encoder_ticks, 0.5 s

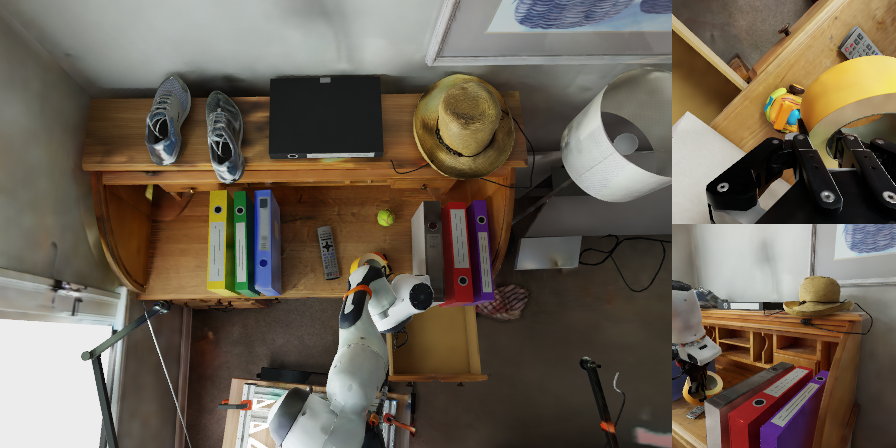R joints -41 0 16 -144 31 148 -15, 454 -169 341, 21 21 -96, 56 78 29, 24. Camera 261 -41 1794, 24 3 -97, 10 -99 0
1580,2053,2235,410,2403,3728,1873,24

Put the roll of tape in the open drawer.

1483,1953,2129,149,2428,3899,1689,0
